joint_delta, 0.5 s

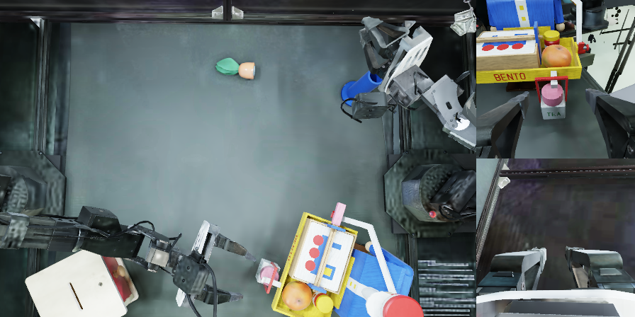R joints -42 -35 55 69 -15 -155, 281 -241 262, 80 53 -26, 21 15 97, 22. L joints -15 10 37 9 -35 -6, -155 -31 147, -34 -91 -25, -94 35 0, 64. Camera -7 3 835, 11 -4 -99, -1 -100 4

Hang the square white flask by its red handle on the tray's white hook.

R500500500500500500501 L508405541517552477501
